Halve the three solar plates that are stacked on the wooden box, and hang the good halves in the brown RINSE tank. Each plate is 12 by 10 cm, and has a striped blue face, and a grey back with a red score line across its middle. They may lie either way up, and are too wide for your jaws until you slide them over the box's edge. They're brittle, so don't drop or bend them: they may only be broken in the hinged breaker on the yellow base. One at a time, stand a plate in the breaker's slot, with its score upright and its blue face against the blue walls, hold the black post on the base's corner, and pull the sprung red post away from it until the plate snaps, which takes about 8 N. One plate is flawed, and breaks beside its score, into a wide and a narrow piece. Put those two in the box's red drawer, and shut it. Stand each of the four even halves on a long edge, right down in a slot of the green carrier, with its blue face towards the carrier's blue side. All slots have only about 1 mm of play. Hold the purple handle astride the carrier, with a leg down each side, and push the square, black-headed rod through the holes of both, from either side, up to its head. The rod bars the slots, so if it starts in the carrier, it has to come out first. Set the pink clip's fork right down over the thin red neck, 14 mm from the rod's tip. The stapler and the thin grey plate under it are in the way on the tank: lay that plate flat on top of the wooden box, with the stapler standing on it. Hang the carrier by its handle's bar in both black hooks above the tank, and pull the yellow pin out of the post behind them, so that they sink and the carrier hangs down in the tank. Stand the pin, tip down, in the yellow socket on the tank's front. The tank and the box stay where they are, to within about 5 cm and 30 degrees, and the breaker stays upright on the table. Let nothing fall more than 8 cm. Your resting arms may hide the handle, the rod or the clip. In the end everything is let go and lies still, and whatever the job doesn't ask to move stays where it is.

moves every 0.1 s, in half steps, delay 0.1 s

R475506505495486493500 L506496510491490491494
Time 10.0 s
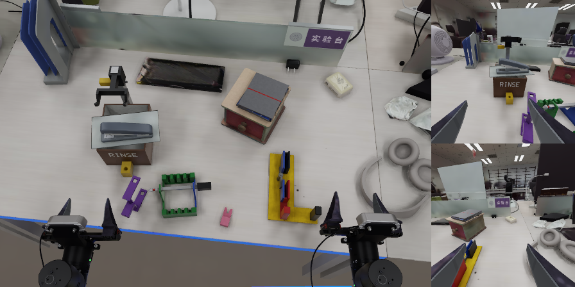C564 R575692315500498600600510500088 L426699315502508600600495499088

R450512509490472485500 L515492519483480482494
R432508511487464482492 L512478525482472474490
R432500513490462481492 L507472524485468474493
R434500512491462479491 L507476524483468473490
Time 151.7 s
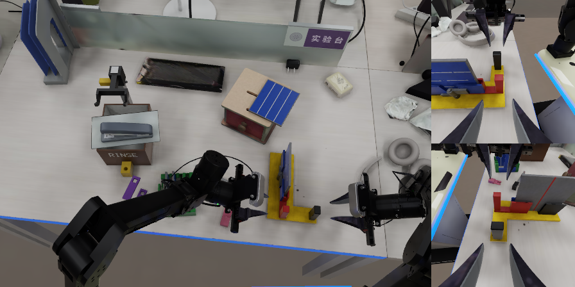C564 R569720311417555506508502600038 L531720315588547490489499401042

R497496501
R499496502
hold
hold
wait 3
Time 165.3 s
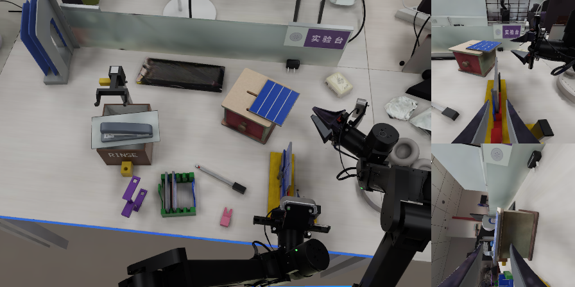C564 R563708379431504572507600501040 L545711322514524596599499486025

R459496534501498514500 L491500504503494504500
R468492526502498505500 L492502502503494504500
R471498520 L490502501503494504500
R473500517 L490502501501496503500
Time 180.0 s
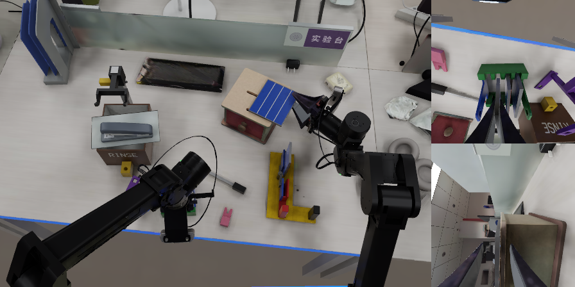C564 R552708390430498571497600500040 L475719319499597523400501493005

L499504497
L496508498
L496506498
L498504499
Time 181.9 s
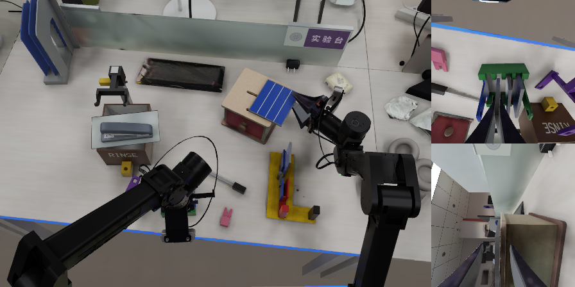C564 R552708390430498571497600500040 L475720319499597523400500493005

L501522503
L501516503
L502514501
L502514501
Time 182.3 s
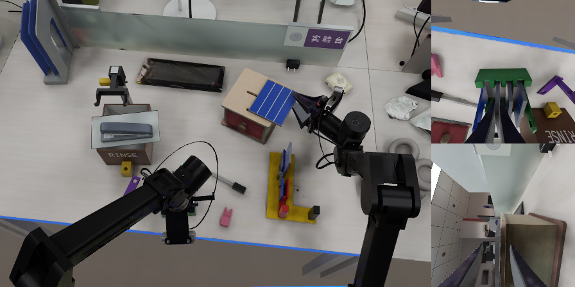C564 R552708390430498571497600500040 L475724319499597523400500493005

L499516502
L499516502
L502512501
L502506501
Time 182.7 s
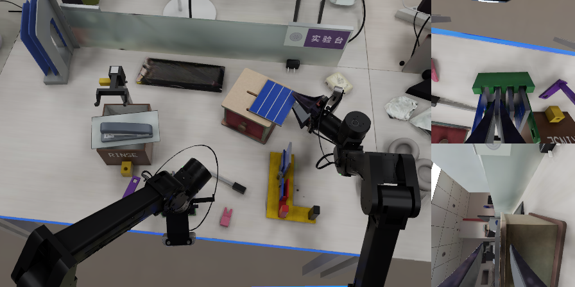C564 R552708390430498571497600500040 L475727319499597523400500493005

hold
hold
hold
L502500501500500500514
L502500501500500500507
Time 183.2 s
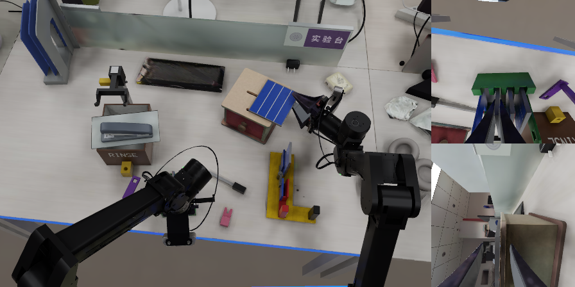C564 R552708390430498571497600500040 L475728319498597523400500493006

hold
hold
hold
hold
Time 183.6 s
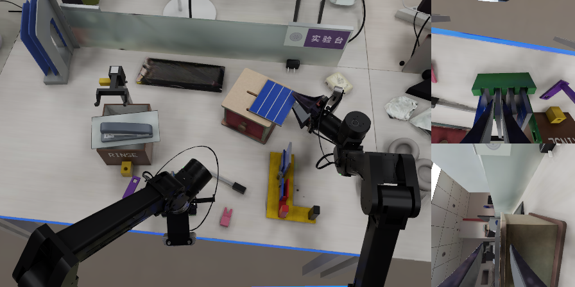C564 R552708390430498571497600500040 L475728319498597523400500493012

hold
L498470499
L498440499
L509438500500492488500
L519452499499482481500
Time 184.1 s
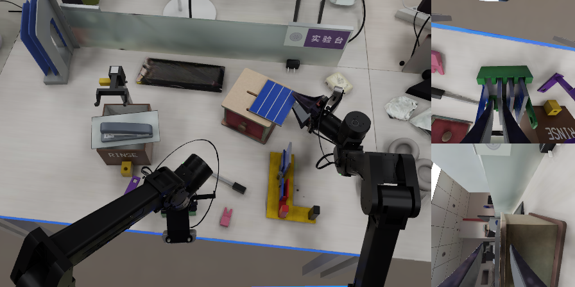C564 R552708390430498571497600500040 L476721320499597524400501493012

L530466498496474473500
L535468503497470469500
L537468507498468467500
L538468509499468465500
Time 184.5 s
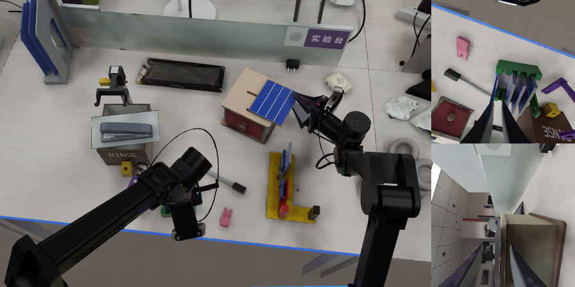C564 R552708390430498571497600500040 L481715320510597523404516477012

L541466509499468465500
L543466510499468463500
L543466510499466463504
L543466510499466463500
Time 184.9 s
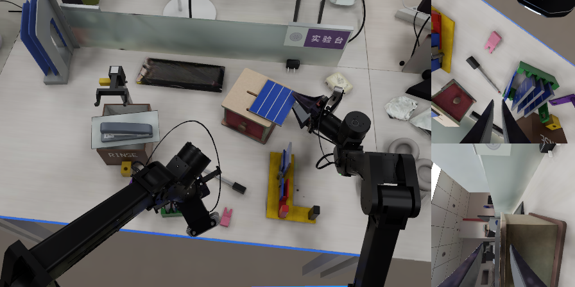C564 R552708390430498571497600500040 L488710322524593527416534458013

L541468509499468465500
L542468507499468465500
L544468508499468463500
L543468510499468463500
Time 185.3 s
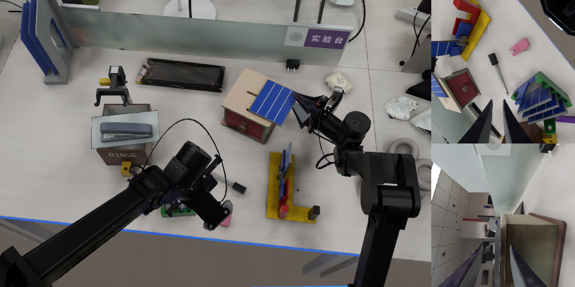C564 R552708390430498571497600500040 L494705324535587533435548442016

L542470511498468462500
L542472511498468462500
L542474511500468462505
L542474511502468462505
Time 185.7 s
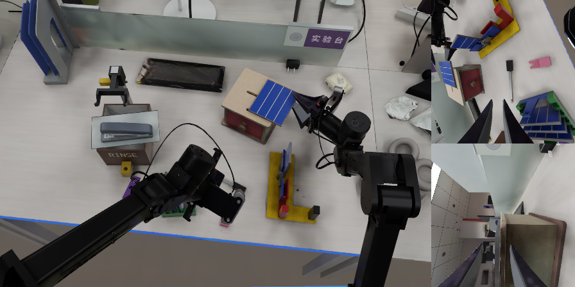C564 R552708390430498571497600500040 L501702325545580540459559430017

L540474515502466462500
L540474515502466462500
L539476517502466462500
L539480517500466462500
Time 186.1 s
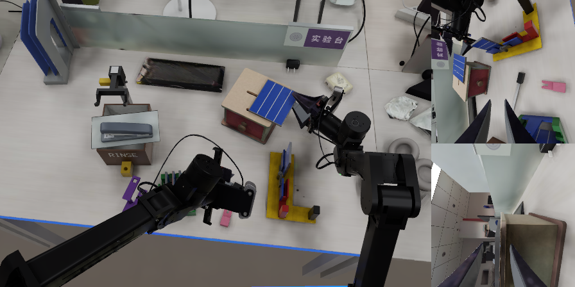C564 R552708390430498571497600500040 L508700327551570550486564425020

L539484517500466462500
L539488517499466463500
L539490517501466464500
L537490516502466462500
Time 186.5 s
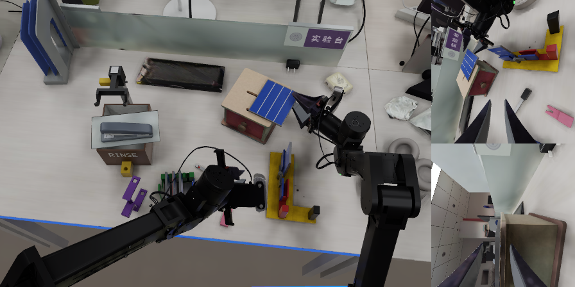C564 R552708390430498571497600500040 L515699329552560561515564425020

L535494515500466462500
L535494515500466462500
L534496516500466462500
L534498516502466462500
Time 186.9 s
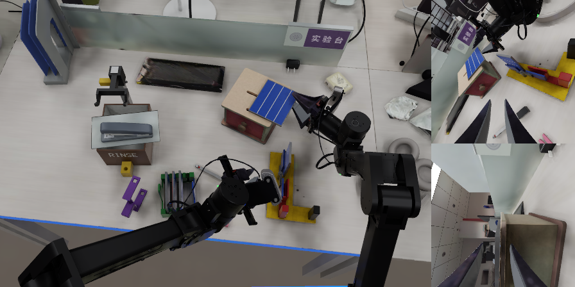C564 R552708390430498571497600500040 L522701331549550571542558430020

L534498516503466461500
L535496515503466461500
L534496516502464458500
L533498515501464460500
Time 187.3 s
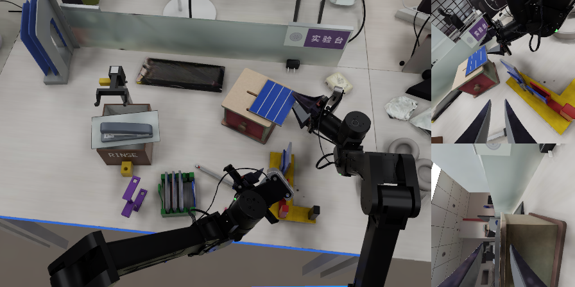C564 R552708390430498571497600500040 L529704333543541581565548441020

L533500515501466460500
L531502514501466460500
L531502514501466460500
L530502512500466462500
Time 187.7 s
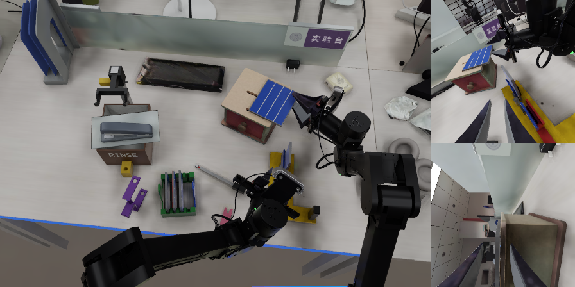C564 R552708390430498571497600500040 L536708335532533589584532457020

L516496509503476474500
L512498507502478476500
L516500509502478476500
L516502509501478478500
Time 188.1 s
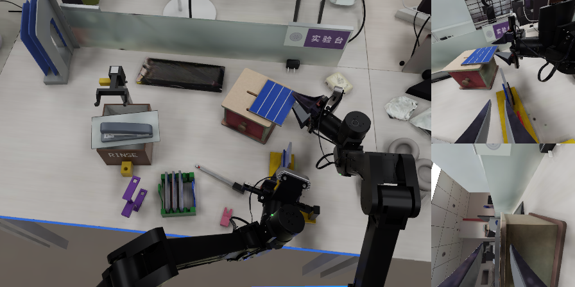C564 R552708390430498571497600500040 L540709336524529593593520469020

L510500503501486485500
L505498503500488487500
L506498506501488485500
L509500505501486485500
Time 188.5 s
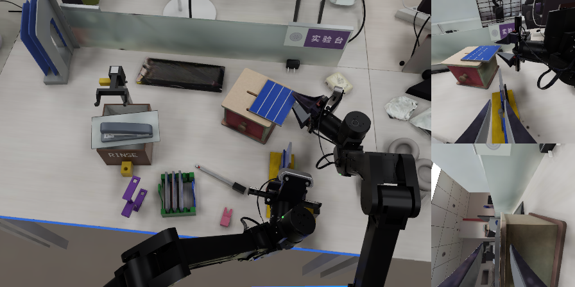C564 R552708390430498571497600500040 L543711337518527595597510479020

L510502503500486487500
L510500503500486487500
L505498503501490489500
L499496502501494494500
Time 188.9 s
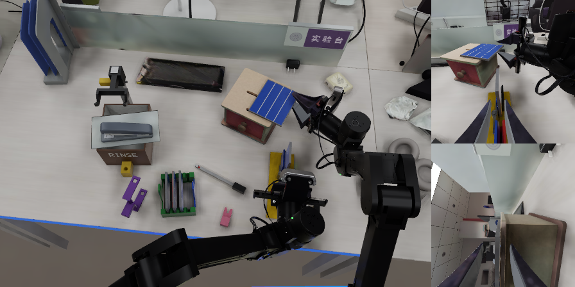C564 R552708390430498571497600500040 L545712338513526596599502486020

L497494501
L499492502
L499492502
L497492501
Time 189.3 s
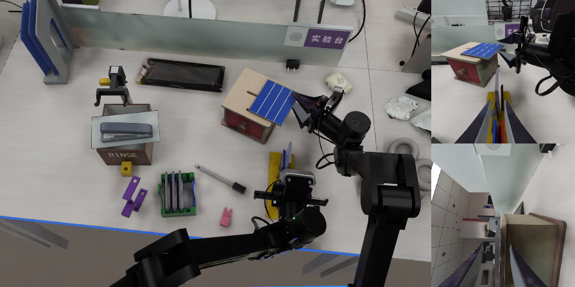C564 R552708390430498571497600500040 L545712338512526596599501488020

L497494501
L497494501
L497494501
L497492501
L497492501
L500494500
L500494500
L500494500
L500494500
L500494500
L500494500
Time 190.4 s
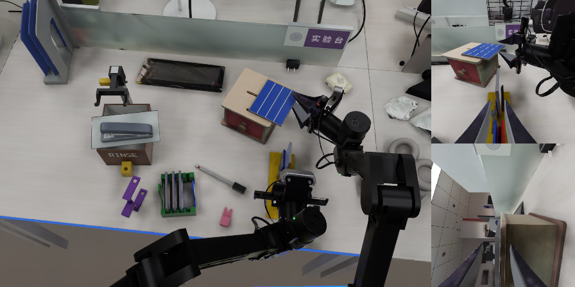C564 R552708390430498571497600500040 L545712338511525596599501488020

L500496500
hold
hold
hold
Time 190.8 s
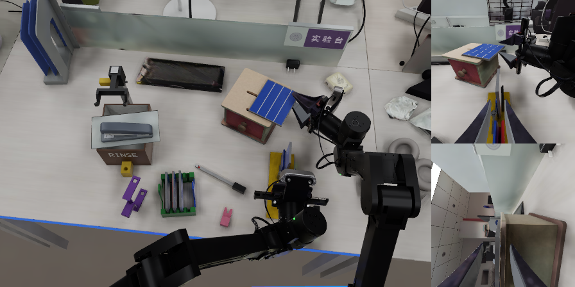C564 R552708390430498571497600500040 L545712338511525596599501488020

L501500519
L502504538501502498500
L506508544
L504512548
L505508525
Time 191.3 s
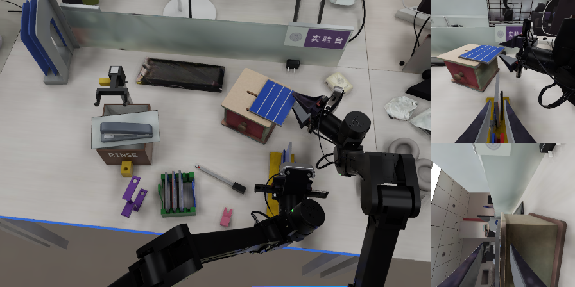C564 R552708390430498571497600500040 L546712342512524596599499488020

L504504509
L508502498501504503480
L505502498501504503480
L504504500499504502492
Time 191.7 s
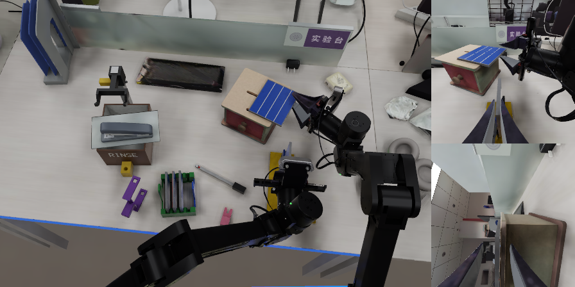C564 R552708390430498571497600500040 L546713346511524596599499489007

L502504501
hold
L500504500
L500474500
L501444498
L498422499
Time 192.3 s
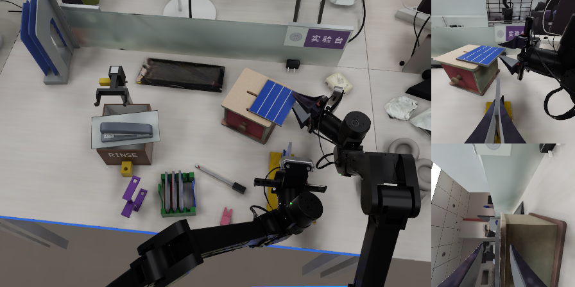C564 R552708390430498571497600500040 L546713346512525596599500488005

L496412500502502501496
L487444495502512513496
L479476493503522524496
L478494490502528530496
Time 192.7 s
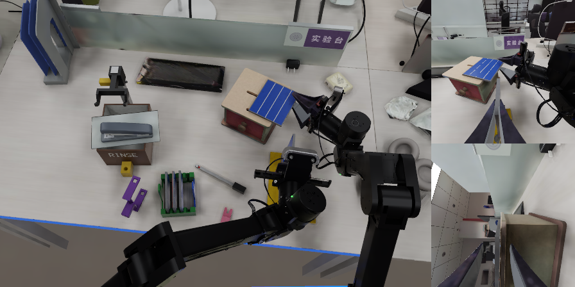C564 R552708390430498571497600500040 L545700345516525595598504482005

L477494492503532531496
L476490494504532530496
L477490492504532530496
L479492489504534530496
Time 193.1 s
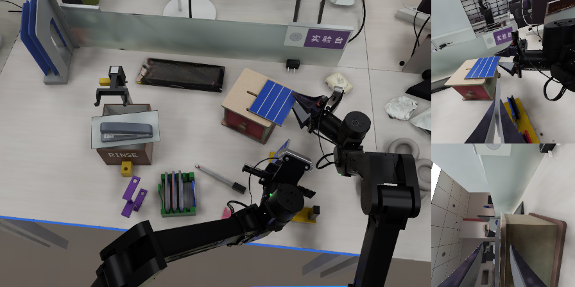C564 R552708390430498571497600500040 L540701343528530591590524464005

L479494489504534530496
L477494488504534530496
L474494488503534531496
L474494486505534532496
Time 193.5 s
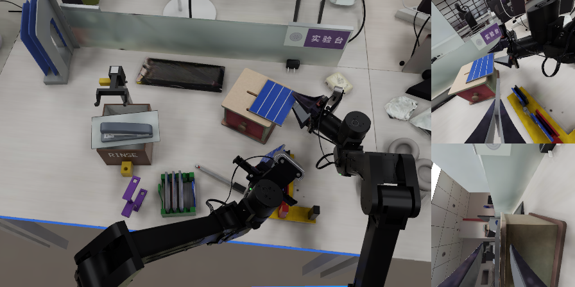C564 R552708390430498571497600500040 L534701341540536584575540447005

L472498485505534532496
L471500482502534533496
L468498483502534533496
L467498482502534533496
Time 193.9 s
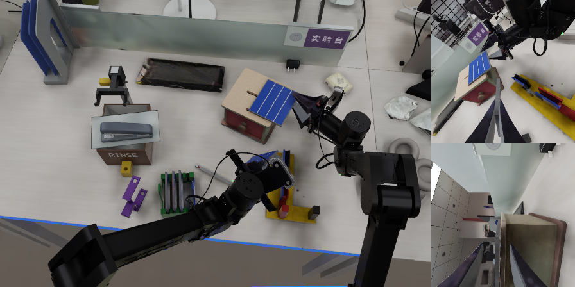C564 R552708390430498571497600500040 L528701338549544575553553434005

L465500481502534533496
L464502478502534533496
L462500477502534533496
L462500477502534533496
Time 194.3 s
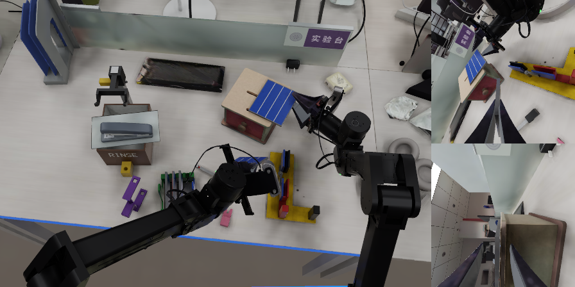C564 R552708390430498571497600500040 L521700335553554566528562427005

L461500476502536533496
L461500476502536533496
L461496476502536533496
L462494475502536533496
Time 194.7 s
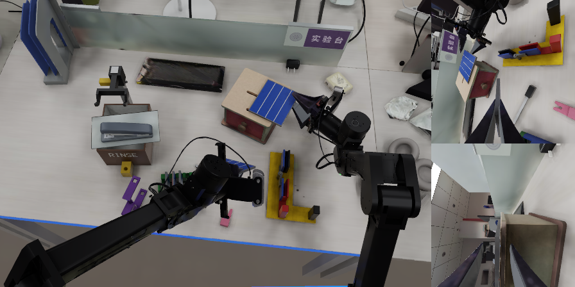C564 R552708390430498571497600500040 L513701332553565555499565424005

L460496474502536533496
L459496475501534532496
L459496475501534532496
L457496474501536532496
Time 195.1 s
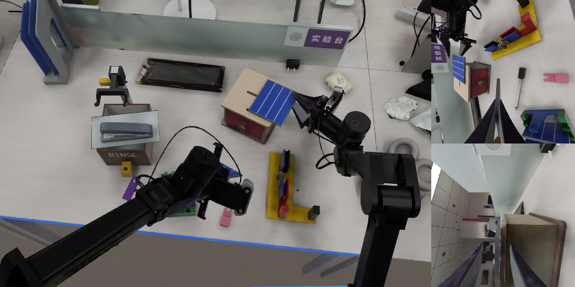C564 R552708390430498571497600500040 L505700328548575546471563428005

L458498473501536532496
L457498474501536532496
L458498473499536531496
L455496473499536531496
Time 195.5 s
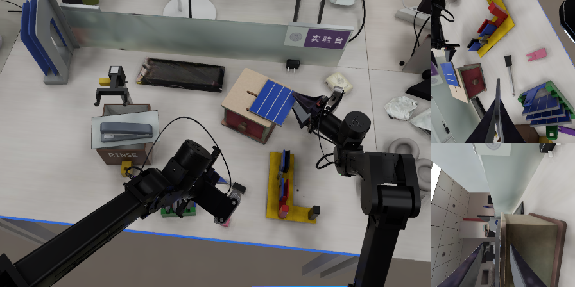C564 R552708390430498571497600500040 L497699325540584537445555437005

L456498472499536531496
L455498473499536531496
L453498474501534532496
L452498476500534534496
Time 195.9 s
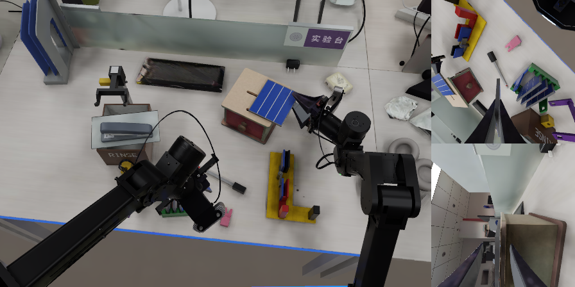C564 R552708390430498571497600500040 L489698321530590530424542451005

L453498474500534534496
L452498476500534534496
L450500475499534536496
L465518485500534534496
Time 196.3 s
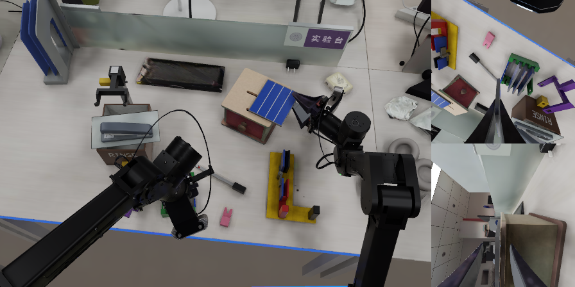C564 R552708390430498571497600500040 L480697318517595526408525469005

L481538494498534533496
L499558506498528529496
L509562509497522523496
L512552511499516515496
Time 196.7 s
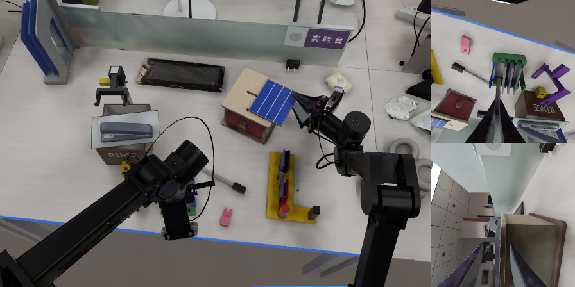C564 R552708390430498571497600500040 L477703318504597525401507486005

L510542510500514512496
L507528504500510509496
L503526499497506505496
L497526496
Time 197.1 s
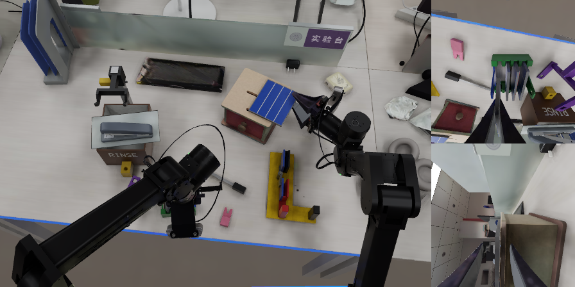C564 R552708390430498571497600500040 L480710320500597525400502493005

L497526496
L497522496
L497520496
L498520495
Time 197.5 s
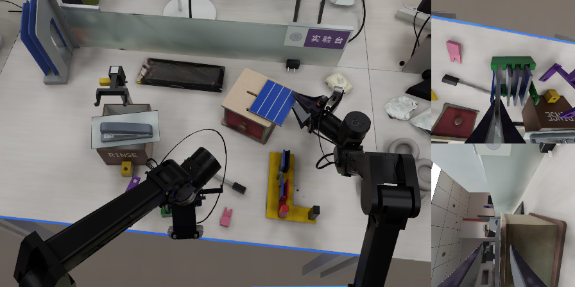C564 R552708390430498571497600500040 L480714320500597525400501493005

L498520495
L496518495
L496512495
L497508494
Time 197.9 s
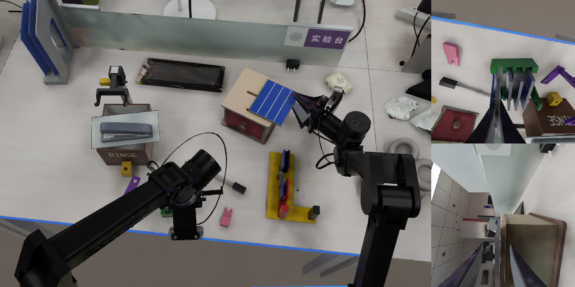C564 R552708390430498571497600500040 L480716320500597525400501493005

L497506494
L496506495
L496506495
L497504494
L497504494
L497504494
L497504494
L496504495
L496504495
L497504494
L497504494
L496506491
L493508487495502504496
L494510490
L493510492
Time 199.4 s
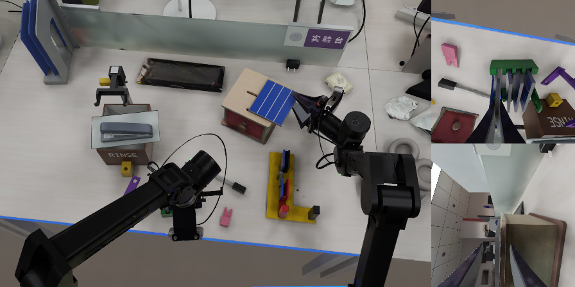C564 R552708390430498571497600500040 L480717320499597525400501493005

L495510493
L497508494
L497506494
L495506493
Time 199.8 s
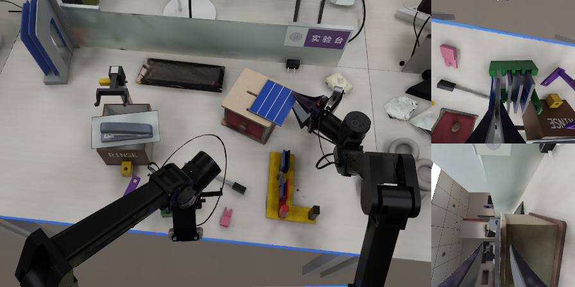C564 R552708390430498571497600500040 L480718320499597525400501494005

L497506494
L497504494
L497504494
L497504494
L497504494
L497504494
L496504495
L496504495
L497502496
L497502496
L497502496
L496502498
L497502496
L497502496
L497502496
L496502498
L497502496
L497502496
L499502497
L500504496
L500506496
L499510497
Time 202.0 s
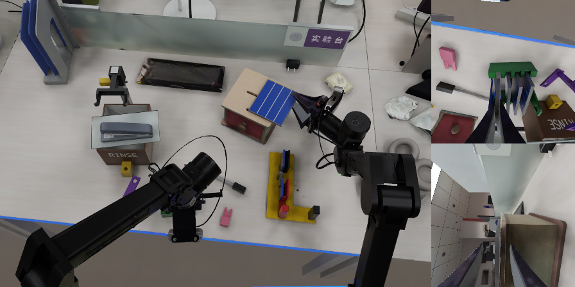C564 R552708390430498571497600500040 L480719319498597524400500494005

L500508500
L500504500
hold
hold
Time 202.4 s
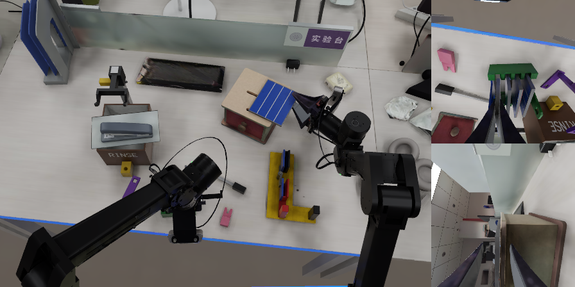C564 R552708390430498571497600500040 L480719319498597524400499494005

L500510500
L502518501
L502524501
L502524501
L502518501
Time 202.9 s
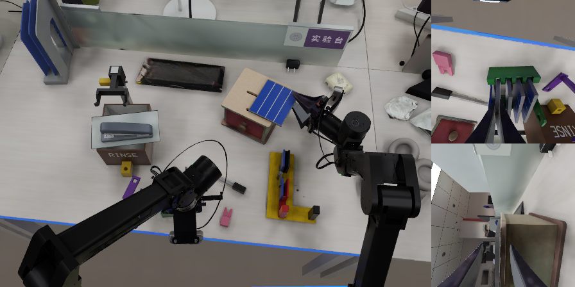C564 R552708390430498571497600500040 L480723319498597523400499494005

L501516503
L501516503
L502516501
L502516501
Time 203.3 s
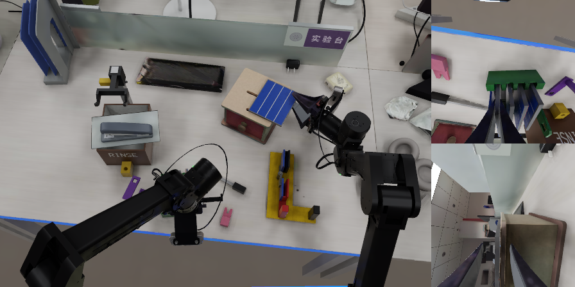C564 R552708390430498571497600500040 L480725319498597523400499494005

L502512501
L502506501
hold
hold
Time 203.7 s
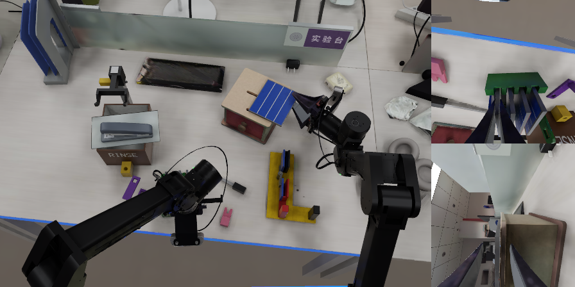C564 R552708390430498571497600500040 L480727319498597523400499494005

hold
R499500502502500501488 L499502502501500498514
R498500504502500501488 L499502502501500498507
R498500504500500500480
R499502502500500500485
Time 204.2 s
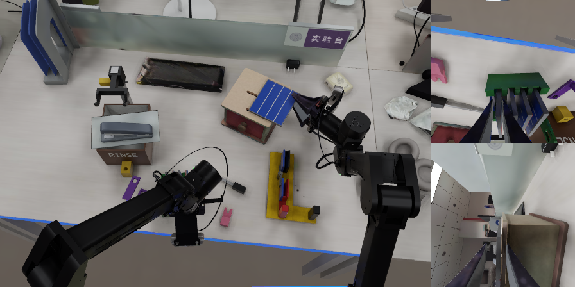C564 R552708390429497571497600501029 L480728319498597524400500494014

R499504502498502499487 L500468496
R499502502500502500494 L500438496
L511434497492492493504
L520450493483484486500
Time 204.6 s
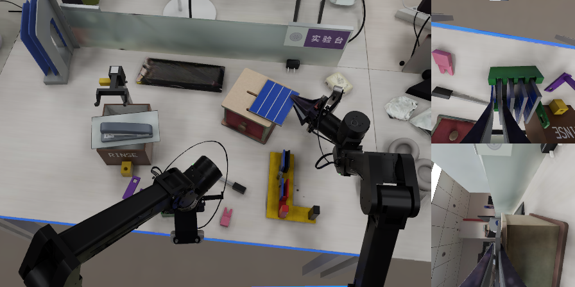C564 R551708391430498571497600501009 L481721320499597524400501494013

L529468488474476481509
L534474489472472480507
L538480489471470478509
L539482487469470477506
